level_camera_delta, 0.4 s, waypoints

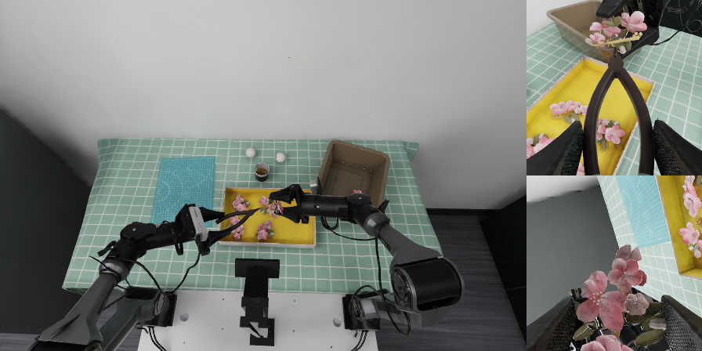R 30 718 340, -92 34 21, 27 92 -28, 60. L -117 710 278, 85 41 34, 40 -8 -91, 49. Camera 926, -1 86 52, 100 1 0

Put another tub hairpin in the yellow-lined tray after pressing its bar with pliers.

R497491496500499505486 L500500500500500500481
